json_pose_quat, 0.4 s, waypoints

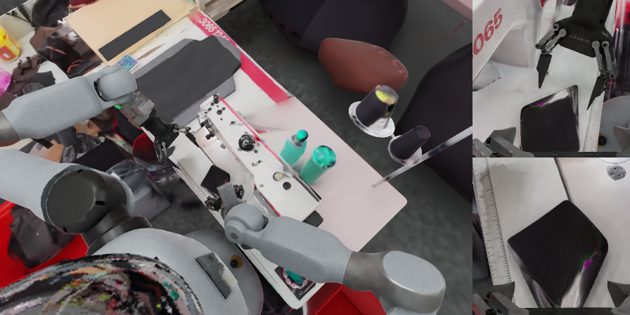R 234 204 111, 15 52 -84, 96 -27 0, 86. L 211 324 231, 17 -69 -70, -97 -24 0, 91. Camera 118 -10 1069, 23 27 -94, 76 -65 0
{"right": {"position": [0.234, 0.204, 0.111], "rotation": [0.171, -0.764, -0.580, -0.227], "gripper": 0.086}, "left": {"position": [0.211, 0.324, 0.231], "rotation": [0.238, 0.728, -0.567, 0.304], "gripper": 0.091}}

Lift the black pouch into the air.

{"right": {"position": [0.238, 0.220, 0.084]}, "left": {"rotation": [0.237, 0.728, -0.567, 0.304]}}
